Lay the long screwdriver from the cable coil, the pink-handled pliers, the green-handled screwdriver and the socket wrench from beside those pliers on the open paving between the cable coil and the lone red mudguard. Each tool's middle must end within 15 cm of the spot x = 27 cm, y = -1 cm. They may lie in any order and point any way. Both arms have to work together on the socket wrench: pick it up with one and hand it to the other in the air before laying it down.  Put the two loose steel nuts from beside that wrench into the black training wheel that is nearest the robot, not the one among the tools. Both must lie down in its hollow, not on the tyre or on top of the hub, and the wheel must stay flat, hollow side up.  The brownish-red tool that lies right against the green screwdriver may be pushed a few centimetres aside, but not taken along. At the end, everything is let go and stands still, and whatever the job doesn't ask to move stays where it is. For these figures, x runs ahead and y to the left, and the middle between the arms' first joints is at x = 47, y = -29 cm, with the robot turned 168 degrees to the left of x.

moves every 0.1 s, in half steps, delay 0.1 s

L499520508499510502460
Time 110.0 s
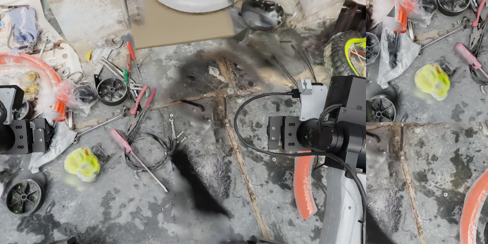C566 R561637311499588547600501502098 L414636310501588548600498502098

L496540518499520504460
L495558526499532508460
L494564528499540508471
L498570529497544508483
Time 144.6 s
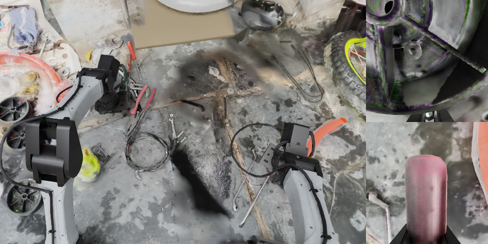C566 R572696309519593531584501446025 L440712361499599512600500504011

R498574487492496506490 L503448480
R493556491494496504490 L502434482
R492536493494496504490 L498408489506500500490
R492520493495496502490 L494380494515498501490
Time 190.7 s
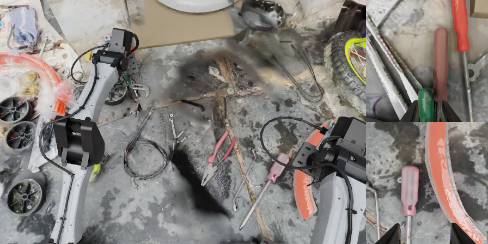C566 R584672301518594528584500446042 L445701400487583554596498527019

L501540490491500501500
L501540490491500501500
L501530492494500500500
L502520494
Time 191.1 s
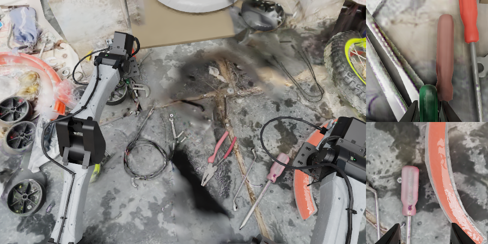C566 R584672301518594528584500446042 L445706399486585551596500527019

L503522492494500500500
L503528492494500500500
L501532492494500500500
L501532492494500500500
L501532492492500499500
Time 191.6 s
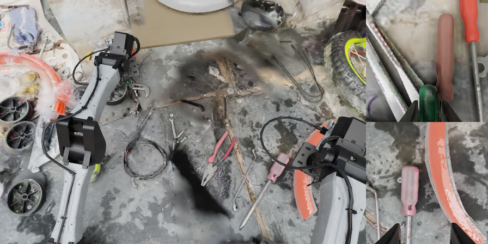C566 R584672301518594528584500446042 L445706400486585551596500527019

L501532490492500499500
L501530490494500500500
L501530490494500500500
L500530487492500499500
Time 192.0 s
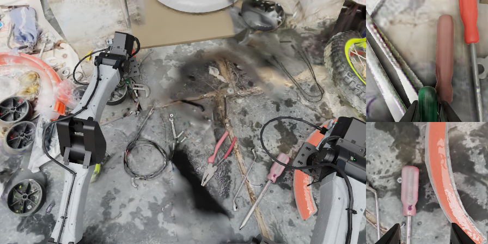C566 R584672301518594528584500446042 L445706400486585551596500527019

L501530485491500501500
L500528487491500501500
L500528487491500501481
L501526490494500500481
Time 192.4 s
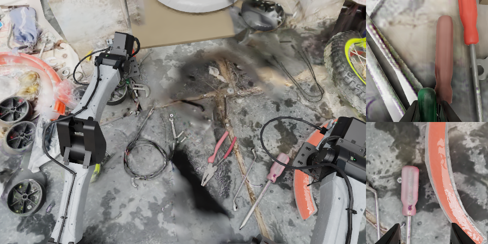C566 R584672301518594528584500446042 L445707400486585551596500527015

L502520494496502501490
L503522491494502500490
L503522491494502500490
L503522492
L503520492
L502520494
L502520494
L502520494
L502520494
L502520494
L502520494
L502520494
L502520494
L502520494
L502520494
L502520494
L502520494496500499514
L502520494496500499508
L501522492494500500505
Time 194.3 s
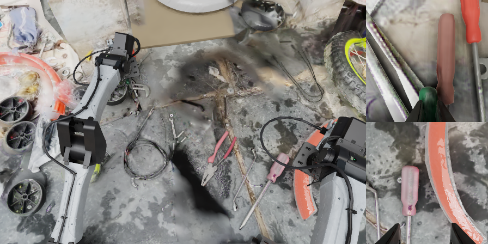C566 R584672301518594528584500446042 L445707400486585551596500526016

L495520490493500502500
L495518490494500500500
L495518490494500500500
L495520490494500500500
L496518488494500500500
L497520484494500500500
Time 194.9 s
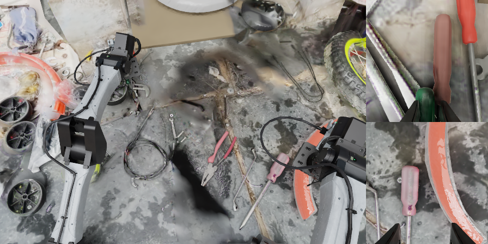C566 R584672301518594528584500446042 L446707400486585552596500526018

L497518484493500502500
L497520484491500501500
L497520484491500501500
L497518484491500501500
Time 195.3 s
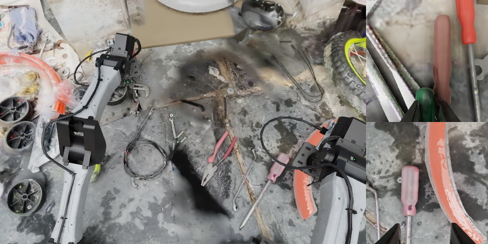C566 R584672301518594528584500446042 L446707400486584553597499526018

L497518484491500501500
L497518484491500501500
L497518484491500501500
L497518484491500501500
L497518484491500501500
L497518484491500501500
L497518484491500501500
L497518484491500501500
L497518484491500501500
L497520484491500501500
L497518484491500501500
L497518484491500501500
L497518484491500501500
L496500488496500501500
L497482490498500499500
L500480489499500497500
L502476488501500496500
L501476490
L501476492
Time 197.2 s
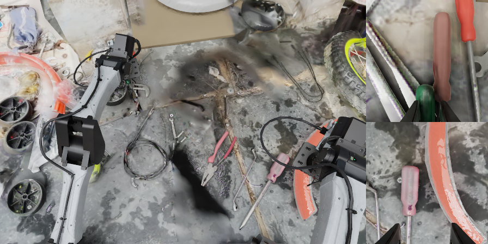C566 R584672301518594528584500446042 L446707400487584552597499526018

L499476496
L499476496
L499476496
L499476496
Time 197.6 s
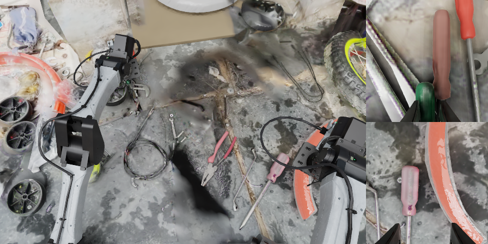C566 R584672301518594528584500446042 L446707399488584552597498525018

L498486495501498498500
L498494493498498499500
L498500493
L498502493
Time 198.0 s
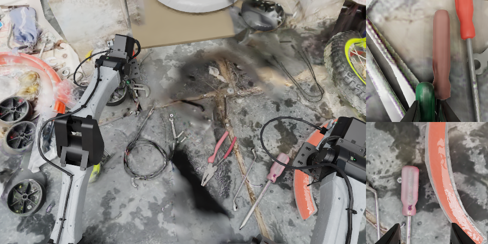C566 R584672301518594528584500446042 L446707399488584552597498525018

L499508491496498499500
L497514490494498500500
L498518489494498500500
L498522489492498499500
L498522489492498499500
L498522489492498499500
L497522490494498500500
L497522490494498500500
L498522489494498500500
L498522489494498500500
L498522489492498499482
L496522488492498499482
L501522490494500498489
L503520491494500498490
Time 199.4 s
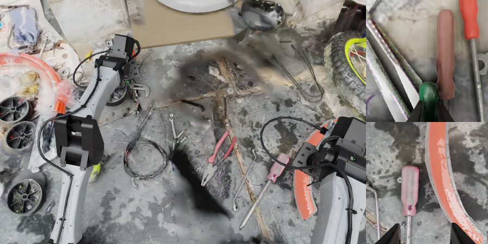C566 R584672301518594528584500446042 L445707399487584552597499526011

L501522490492500497490
L501522490492500497490
L503520491494500498490
L501520490494500498490
L501522490492500497490
L501522490492500497490
L503520491494500498490
L503520491494500498490
L501520490492500497490
L501522490492500497490
L503520491494500498490
L503520491494500498490
L501520490492500497490
L501522490492500497490
L503500492497500497490
L504480495501500496490
L503456497506500496490
L504432499508500494490
L506408502513500494490
L504384508519500494490
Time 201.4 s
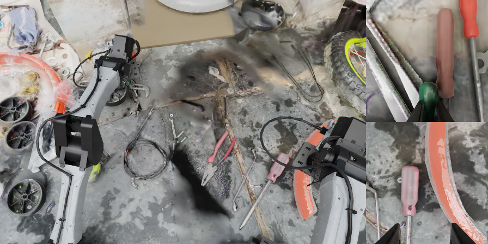C566 R584672301518594528584500446042 L445707398487584552597499526011

L511362506524500494490
L516342508528502493490
L513346511529500496490
L510350520532500494490
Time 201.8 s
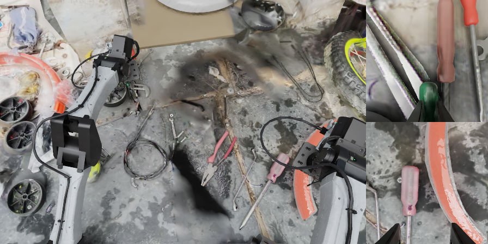C566 R584672301518594528584500446042 L446706395489586549597498525011

L510358525532500494490
L528358510532504494490
L529358513532504494490
L527356514532504494490
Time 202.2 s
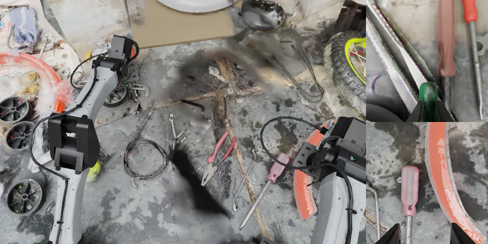C566 R584672301518594528584500446042 L446705394489586549597498524011

L521360524532502494490
L530360511532504494490
L528360512532504494490
L526358516532504494490
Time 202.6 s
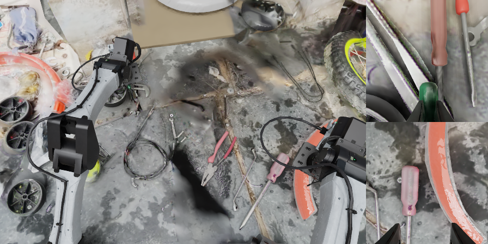C566 R584672301518594528584500446042 L448704392490586550597498523011

L520356528534502495490
L513360530534500495490
L513362530534500495490
L513362530532500494490
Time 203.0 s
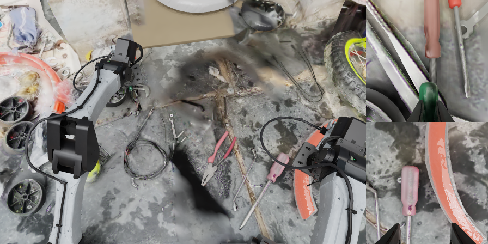C566 R584672301518594528584500446042 L450703391491586550598498522011

L512372521529500496490
L521392506524504498490
L529422491518506498490
L528464476506506500490
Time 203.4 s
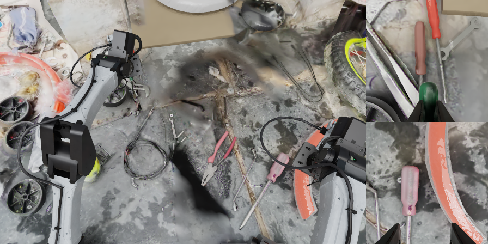C566 R584672301518594528584500446042 L453689393494579561598493520011

L520502473497506503490
L513518477494504504490
L509512480
L508500484499502502490
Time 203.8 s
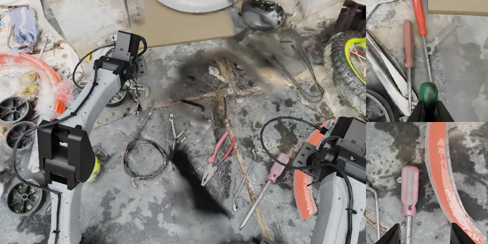C566 R584672301518594528584500446042 L457687390496579561598493517011

L510490484502504501490
L509488486
L508490484
L507494486
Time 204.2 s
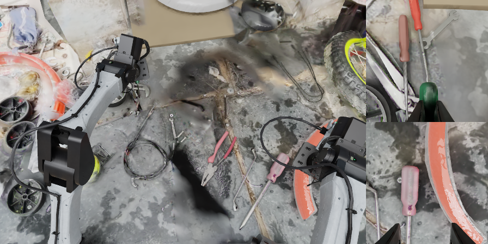C566 R584672301518594528584500446042 L459687388497579561599493515011

L503498491
L498498495
L495496496
L495496496
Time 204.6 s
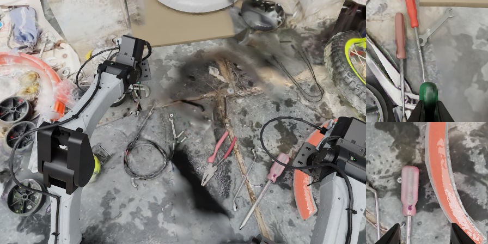C566 R584672301518594528584500446042 L460687387497579561599493514011

L495496496
L494496498
L496496499
hold
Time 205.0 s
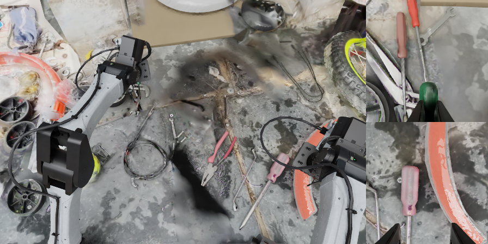C566 R584672301518594528584500446042 L460687386497579561599493514011

hold
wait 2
L520502480499506502490
L543506458499512502490
L553504453499514502490
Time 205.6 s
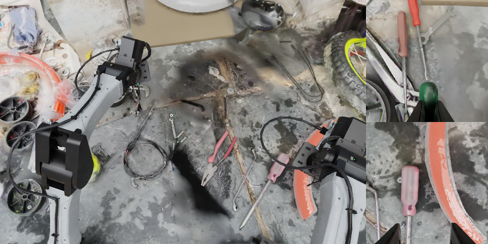C566 R584672301518594528584500446042 L460687386496579561599493514011

L563502448499516502490
L561504448499518502490
L557506446499516502490
L560508445499516504490
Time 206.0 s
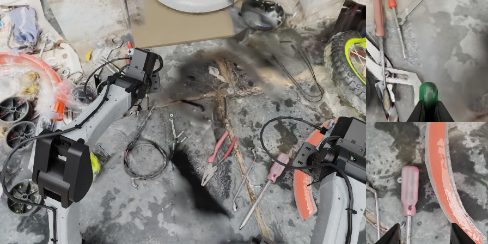C566 R584672301518594528584500446042 L469687377501579562600494506011

L561508441499518504490
L561508443499516504490
L561508443499516504490
L561508443499516502490
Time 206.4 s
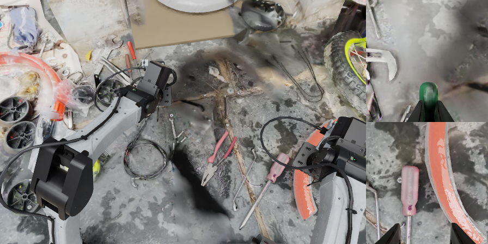C566 R584672301518594528584500446042 L481688366507579561600495496011

L558508444499516502490
L558508444499516502490
L561508443499514502490
L558510444499514502490
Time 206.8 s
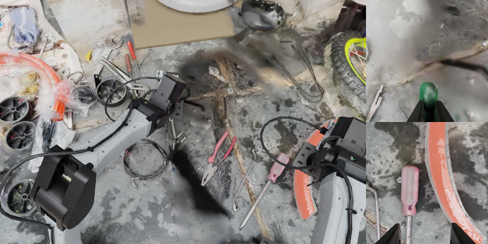C566 R584672301518594528584500446042 L491688356512579560599496486011

L559510442497514501490
L559510442497514501490
L558510444497512501490
L559510442497512501490
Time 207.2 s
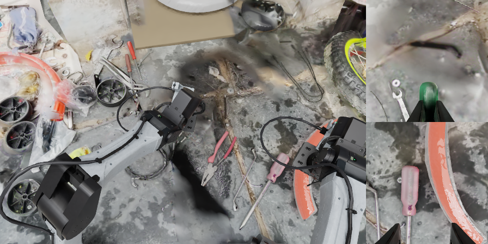C566 R584672301518594528584500446042 L501689346517579558597497476011

L559512441497512501490
L554512443497512501490
L555512441499512504490
L557512442499512504490
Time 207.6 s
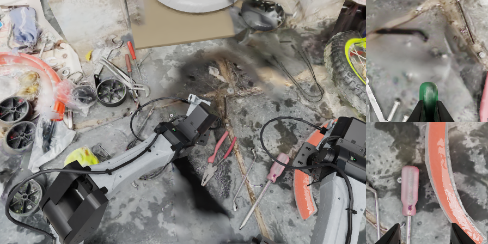C566 R584672301518594528584500446042 L512690337522580556595497467011

L555512441497512503490
L557516442497512503490
L558516444497512503490
L559516447497512503490
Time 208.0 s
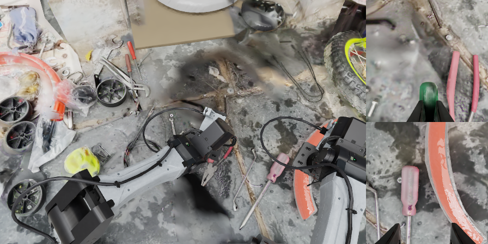C566 R584672301518594528584500446042 L521690326526580554591498459011

L563520448497512503490
L571524451499512502490
L568534452499512504490
L560562456495510507490
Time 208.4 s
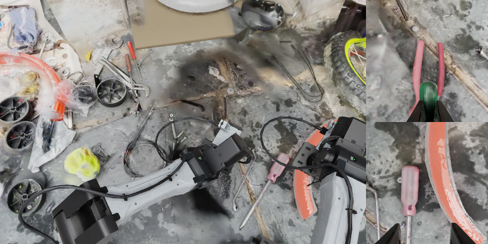C566 R584672301518594528584500446042 L531689316531580552587498451011

L553578464496508505490
L545584474496506505490
L530596481496504505490
L519610488497502508490
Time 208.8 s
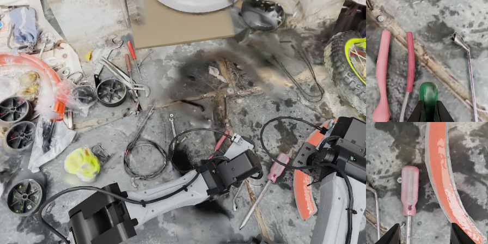C566 R584672301518594528584500446042 L539696310535579550584498446011

L505610491495500509490
L491598488493498514490
L489572490493498513490
L494550492495498509490
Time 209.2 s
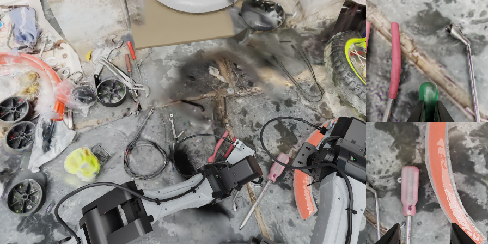C566 R584672301518594528584500446042 L541705310535579550584498445011

L494548492495500509490
L494548494495500509515
L494548492495500509515
L496542494497500508512
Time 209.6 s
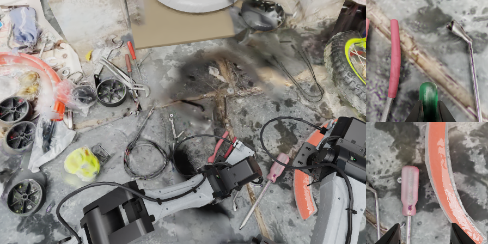C566 R584672301518594528584500446042 L541706309534580550584498446019

L498528495
L499512497
hold
L496468501
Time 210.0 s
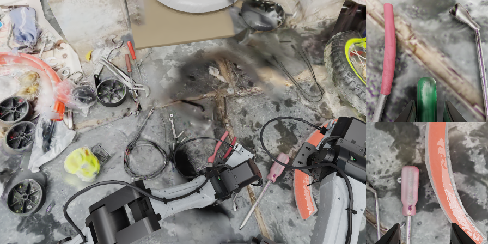C566 R584672301518594528584500446042 L541711308532581549584500445025

L492432499497498501500
L468410495494490500500
L463378497496482488500
L453384500496476482505
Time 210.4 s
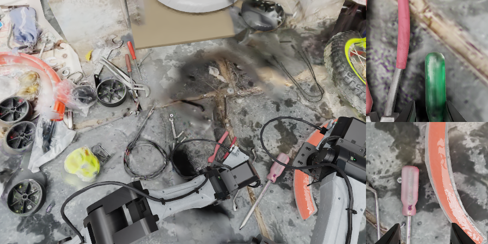C566 R584672301518594528584500446042 L534710306523586545585505447025

L434418494493472485505
L424462492487472493500
L415482493486470497500
L415478493485470495500
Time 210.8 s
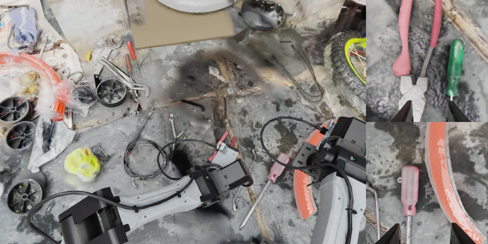C566 R584672301518594528584500446042 L525701303520588544590501457029

L422468491487472493500
L424464492486472491500
L423470490486470491500
L424476488486472493500
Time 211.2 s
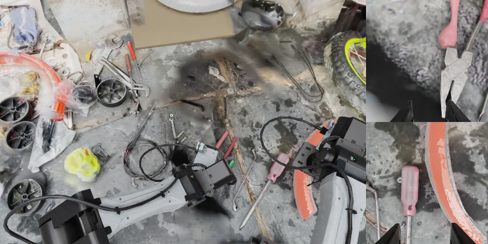C566 R584672301518594528584500446042 L513701301512591541595501469029

L424478486486472493500
L423478485484472492500
L426478486486472493500
L429480485486474493500
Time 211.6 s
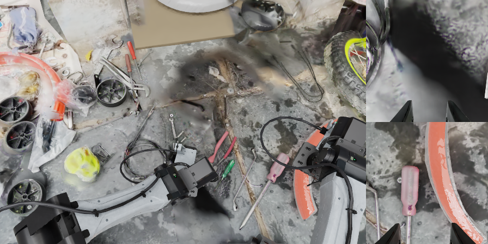C566 R584672301518594528584500446042 L499701298505594535599501483029

L430482483486474493500
L451484489489482494500
L458482492492482493500
L459484490492484493500
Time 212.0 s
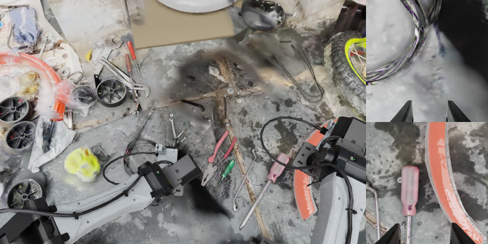C566 R584672301518594528584500446042 L487700296500596529600501496029

L455484488491484495500
L465484492494486494500
L473484492494488494500
L475486493494490494500
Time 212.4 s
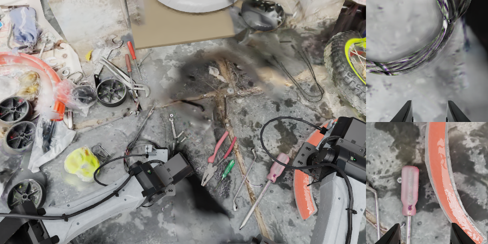C566 R584672301518594528584500446042 L481700294498597525600501503029

L477484494494492494500
L477486494496492494500
L479486494496492494500
L479486494496492494500
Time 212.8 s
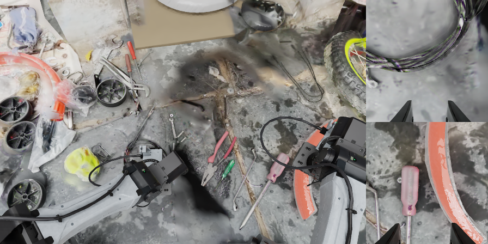C566 R584672301518594528584500446042 L478700294497597523600501507029

L480486495496492494500
L487486495498494495500
L493486495498496493500
L495486496498498493500
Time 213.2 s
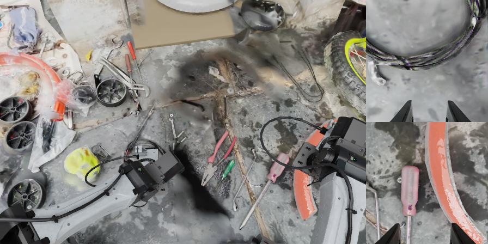C566 R584672301518594528584500446042 L476700293496598521600502509029

L494484498498498493500
L494484498
L494486498
L498488499
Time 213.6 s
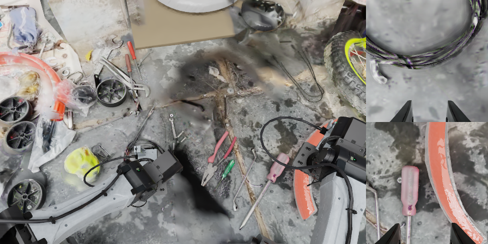C566 R584672301518594528584500446042 L475699293498598521599500510029

L499496497
hold
hold
hold
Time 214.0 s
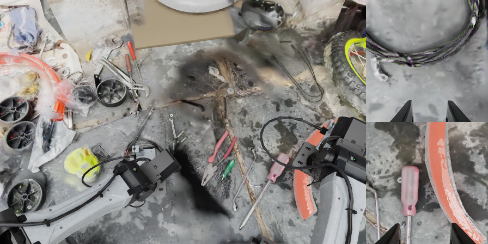C566 R584672301518594528584500446042 L475699293499598520599499511029

hold
L494526498497490501500
L490552492494480500500
L491568495487472500500
L494572500485466501500
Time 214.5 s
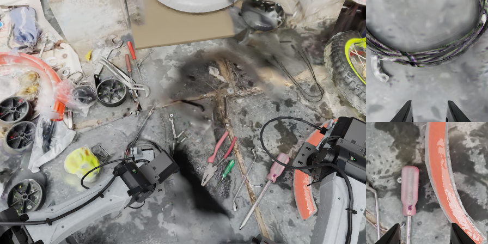C566 R584672301518594528584500446042 L474701292499598520599498513029

L497560501487474500500
L500546500494484500500
L500528500496492501500
L500520500497496501500
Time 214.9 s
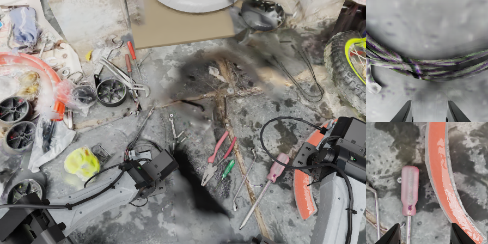C566 R584672301518594528584500446042 L473709293497599514597499526029

L500516500
L501514498
L500514511
L500514523
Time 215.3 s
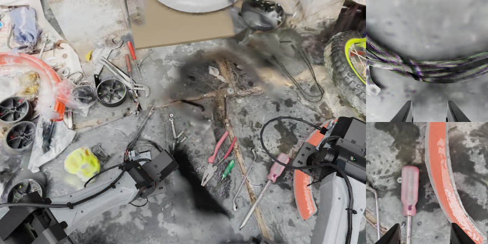C566 R584672301518594528584500446042 L473711293497599514596499526029

L502510535
L510500544
L511500546
L510500542
